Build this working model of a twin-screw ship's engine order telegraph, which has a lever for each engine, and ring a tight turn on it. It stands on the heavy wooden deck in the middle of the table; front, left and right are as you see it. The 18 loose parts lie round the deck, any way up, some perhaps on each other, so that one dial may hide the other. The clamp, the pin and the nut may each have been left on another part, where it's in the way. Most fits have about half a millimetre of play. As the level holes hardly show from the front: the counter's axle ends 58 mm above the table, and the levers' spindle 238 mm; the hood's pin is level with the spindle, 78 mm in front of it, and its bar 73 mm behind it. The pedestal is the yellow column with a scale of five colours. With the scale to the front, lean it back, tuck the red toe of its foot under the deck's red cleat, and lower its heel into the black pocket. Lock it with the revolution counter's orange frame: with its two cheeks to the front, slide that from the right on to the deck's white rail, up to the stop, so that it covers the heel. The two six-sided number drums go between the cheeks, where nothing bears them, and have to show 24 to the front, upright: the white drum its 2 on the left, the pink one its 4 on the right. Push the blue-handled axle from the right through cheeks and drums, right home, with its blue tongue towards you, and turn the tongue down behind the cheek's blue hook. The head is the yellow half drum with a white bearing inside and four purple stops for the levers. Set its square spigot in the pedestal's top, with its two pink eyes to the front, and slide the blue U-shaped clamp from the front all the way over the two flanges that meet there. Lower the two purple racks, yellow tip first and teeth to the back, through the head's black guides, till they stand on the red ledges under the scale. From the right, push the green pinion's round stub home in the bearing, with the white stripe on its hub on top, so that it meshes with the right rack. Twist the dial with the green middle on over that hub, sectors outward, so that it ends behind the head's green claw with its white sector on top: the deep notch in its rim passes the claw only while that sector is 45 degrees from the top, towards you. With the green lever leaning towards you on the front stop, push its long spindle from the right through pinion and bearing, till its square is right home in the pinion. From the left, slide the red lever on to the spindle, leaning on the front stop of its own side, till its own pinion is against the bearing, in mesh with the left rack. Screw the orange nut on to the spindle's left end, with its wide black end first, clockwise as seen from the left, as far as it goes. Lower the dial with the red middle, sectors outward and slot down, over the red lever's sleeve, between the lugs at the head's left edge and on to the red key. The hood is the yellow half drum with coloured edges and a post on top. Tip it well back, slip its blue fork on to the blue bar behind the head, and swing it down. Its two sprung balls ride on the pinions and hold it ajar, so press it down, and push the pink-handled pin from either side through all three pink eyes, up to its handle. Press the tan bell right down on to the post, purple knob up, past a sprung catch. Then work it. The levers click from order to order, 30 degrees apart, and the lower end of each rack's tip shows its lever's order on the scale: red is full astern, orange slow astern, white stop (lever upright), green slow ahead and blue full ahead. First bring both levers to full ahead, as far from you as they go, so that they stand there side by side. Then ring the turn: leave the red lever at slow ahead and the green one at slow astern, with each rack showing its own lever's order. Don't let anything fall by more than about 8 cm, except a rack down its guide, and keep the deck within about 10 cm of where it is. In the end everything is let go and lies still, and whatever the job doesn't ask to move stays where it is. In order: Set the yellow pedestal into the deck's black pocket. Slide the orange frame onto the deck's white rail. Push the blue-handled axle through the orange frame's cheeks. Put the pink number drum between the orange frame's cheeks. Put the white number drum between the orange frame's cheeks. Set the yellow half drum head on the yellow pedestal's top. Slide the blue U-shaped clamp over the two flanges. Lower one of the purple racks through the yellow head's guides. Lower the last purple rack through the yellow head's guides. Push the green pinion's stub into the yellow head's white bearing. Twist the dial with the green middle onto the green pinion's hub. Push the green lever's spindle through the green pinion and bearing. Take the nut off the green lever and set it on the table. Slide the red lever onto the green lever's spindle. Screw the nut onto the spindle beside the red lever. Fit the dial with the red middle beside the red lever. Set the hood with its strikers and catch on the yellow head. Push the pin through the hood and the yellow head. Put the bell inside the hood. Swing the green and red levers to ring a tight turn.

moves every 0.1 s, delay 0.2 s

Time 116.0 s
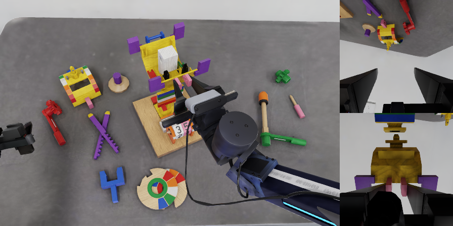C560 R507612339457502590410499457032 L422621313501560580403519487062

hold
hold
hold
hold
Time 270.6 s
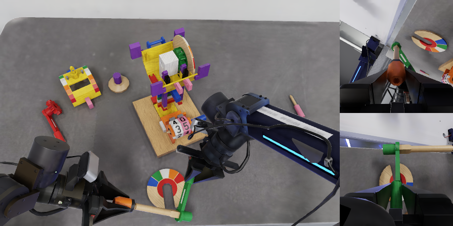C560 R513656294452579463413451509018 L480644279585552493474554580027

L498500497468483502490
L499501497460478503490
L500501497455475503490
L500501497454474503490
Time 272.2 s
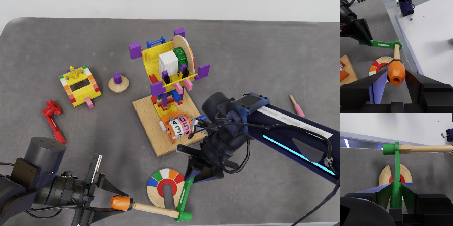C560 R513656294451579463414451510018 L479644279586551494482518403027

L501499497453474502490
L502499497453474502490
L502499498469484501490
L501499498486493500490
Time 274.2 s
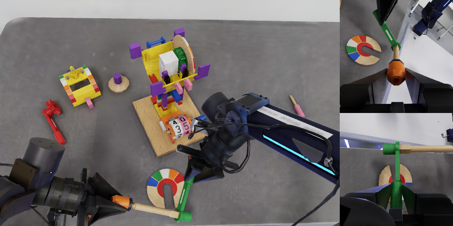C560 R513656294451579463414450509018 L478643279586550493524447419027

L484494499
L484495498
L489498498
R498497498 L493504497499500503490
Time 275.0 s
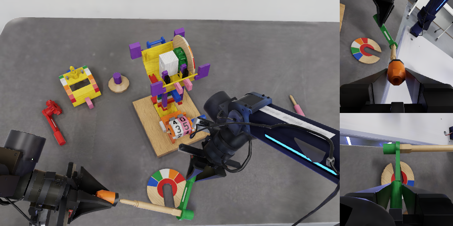C560 R515656295452580465413452509018 L472638280588548492522447418027

R524489526517503506490 L489527515497499526490
R521491528520504507490 L488528517498498527490
R518494529521504506490 L486529518499498528490
R515495530522504505490 L485528519500499528490
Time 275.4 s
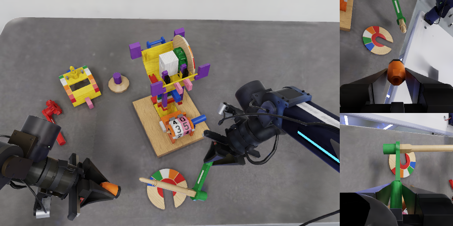C560 R526651305444581483417444507018 L471644286573567490533452419027

R514496531523504505490 L484526520501499528490
R513496532523504505490 L484525520502499527490
R513495532523504504490 L483524520503500527490
R513493532523504504490 L483523520504500527490
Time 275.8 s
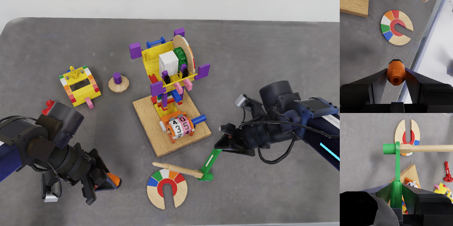C560 R533651315439579507421439498018 L469652293552585490544463418027

R513491532524504503490 L482522521505501528490
R514489531524504503490 L483520521506501527490
R514488531524504502490 L483519520506501526490
R515486530524504501490 L484520517506501523490
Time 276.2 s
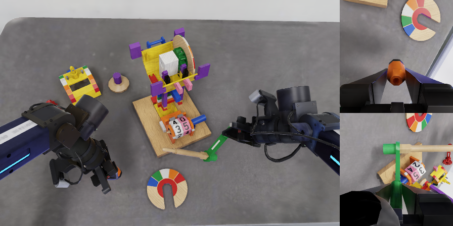C560 R538651325438572531422438488018 L468659301528596493550479416027

R516484529525504501490 L485521515505501520490
R517482528525504500490 L486523511504500515490
R517480526525504499490 L487525508503500511490
R517478524525504499490 L488517503502500509490
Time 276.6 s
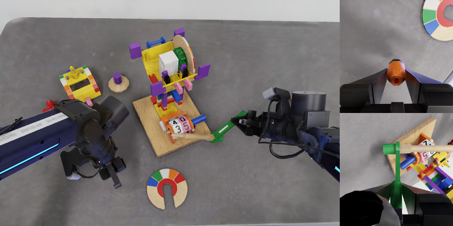C560 R545649334441561552421442478018 L467665307509600498551494414027

R517477523525504498490 L488509501502500508490
R517475521525504497490 L488504500501500507490
R518473520525504496490 L487503499501500507490
R518473519524505496490 L487503499501500507490
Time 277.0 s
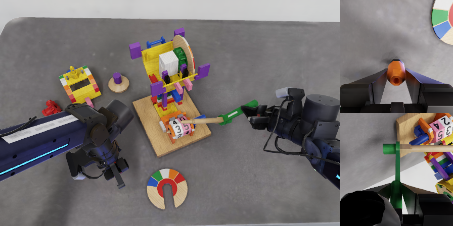C560 R551645341445549568419449471018 L467670308507600500551497414027

R518472517524505495490 L487503499501500507490
R517470516524505495490 L490502499500500506490
R516468516525505494490 L493501499499500504490
R514466516525504494490 L496501499
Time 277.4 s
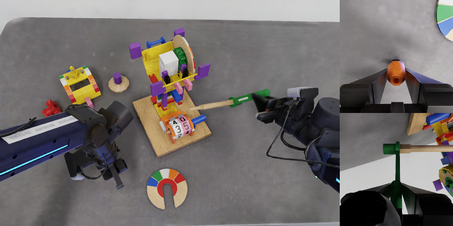C560 R558637348452529583415463463018 L465670308503600501551500414027

R512463516524504494490
R507460518524504494490
R504456520524504495490
R502467514517502497490
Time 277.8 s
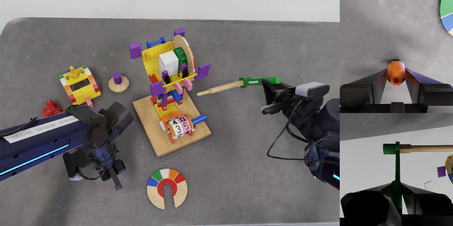C560 R562628354457510590411479459018 L464671308500600500551500414027

R497470511514501498490
R493472511512501498490
R492471512512501499490
R496476510510501499490
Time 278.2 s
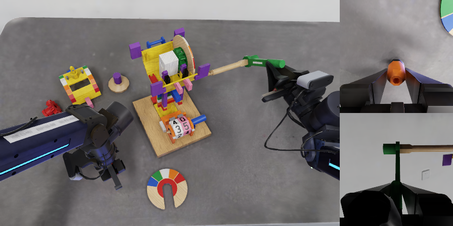C560 R562618359458495591410489458018 L463671308500600500551500414027

R495481506508501500490
R494483503507500500490
R494485502506500500490
R496486503505501500490
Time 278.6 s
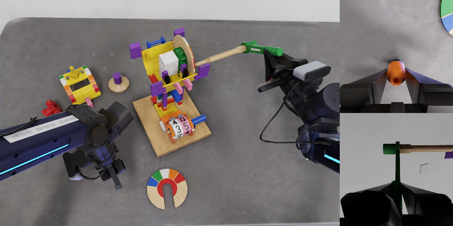C560 R559612363458487590410494457018 L463671308500600500551500414027

R496487503505501500490
R496488502505501500490
R497488502505501500490
R497488502504501500490
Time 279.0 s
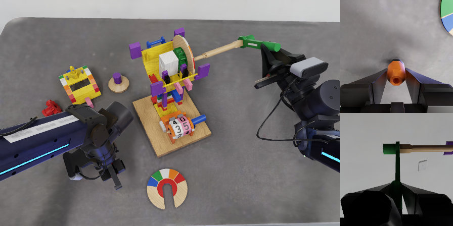C560 R557609363457485589410495456018 L463671308500600500551500414027

R499490501504501500490
R500493500
R501493500
R501494500
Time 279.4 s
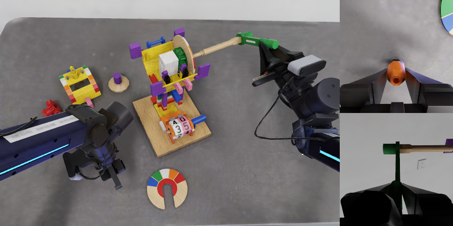C560 R555607364457483589410496456018 L463671308500600500551500414027

R501494500
R501495500
R501497500
hold
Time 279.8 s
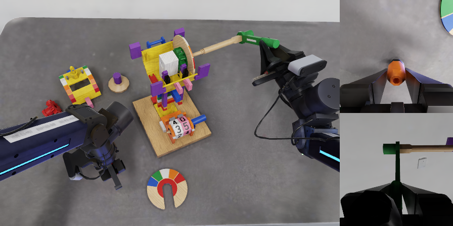C560 R556606364458481589410496457018 L463671308500600500551500414027

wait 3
L500503500
L499507499
L499509500
L499510500
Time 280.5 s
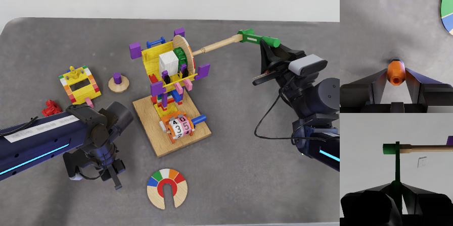C560 R556606364458481589410497457018 L463671308500600500551500414027

L500506501
L500503500
L500501500500500500517
L500501500500500500517
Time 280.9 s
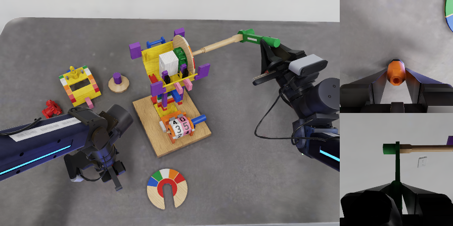C560 R556606364458481589410497457018 L463674308500600500552500414027

L500501500500500500515
hold
hold
hold
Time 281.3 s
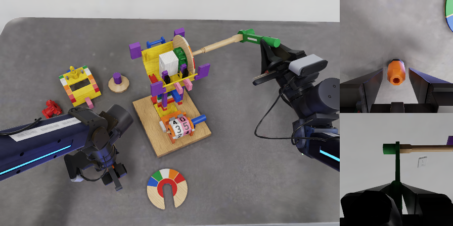C560 R556606364458481589410497457018 L463674308500600500552500414042

hold
L500492500
L500483500
L500476499
L500475498
L499484498
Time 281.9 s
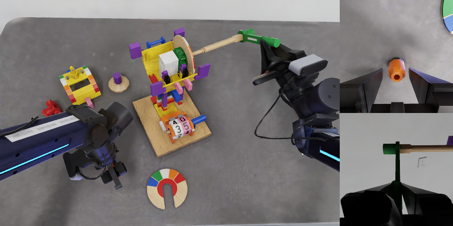C560 R556606364458481589410497457018 L463671308500600500552500414043

L499493498
L500498498
hold
hold
